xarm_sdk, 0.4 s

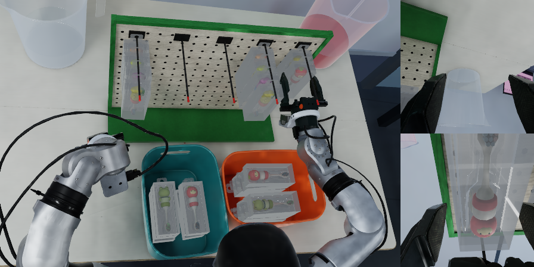R 464 -219 277, 100 4 8, -4 100 -1, 67. L 308 229 214, 43 17 -89, -36 93 1, 60. Camera 8 211 978, 39 -24 -89, -7 -97 23
right.set_servo_cartesian([464.0, -219.0, 277.0, -7.5, 85.6, -5.2])
right.set_gripper_position(692)
left.set_servo_cartesian([307.7, 229.2, 213.8, 179.6, 27.7, -159.0])
left.set_gripper_position(624)

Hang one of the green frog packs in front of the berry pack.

right.set_servo_cartesian([430.4, -220.4, 274.8, 3.1, 88.4, 5.1])
right.set_gripper_position(704)
left.set_servo_cartesian([307.9, 229.1, 213.9, 179.5, 27.8, -159.0])
left.set_gripper_position(614)
